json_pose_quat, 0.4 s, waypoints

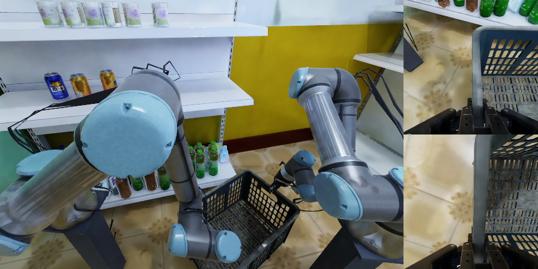R 327 -294 288, 23 20 -95, -65 76 0, 17. L 19 64 285, 38 32 -87, 65 -76 1, 17. Camera -347 15 1086, 82 7 -57, 9 -100 0
{"right": {"position": [0.327, -0.294, 0.288], "rotation": [0.146, -0.343, 0.926, 0.052], "gripper": 0.017}, "left": {"position": [0.019, 0.064, 0.285], "rotation": [0.087, -0.906, -0.338, -0.241], "gripper": 0.017}}

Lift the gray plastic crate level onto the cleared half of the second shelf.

{"right": {"position": [0.322, -0.273, 0.450], "rotation": [0.149, -0.306, 0.939, 0.049], "gripper": 0.000}, "left": {"position": [0.043, 0.108, 0.447], "rotation": [0.080, -0.918, -0.302, -0.244], "gripper": 0.000}}
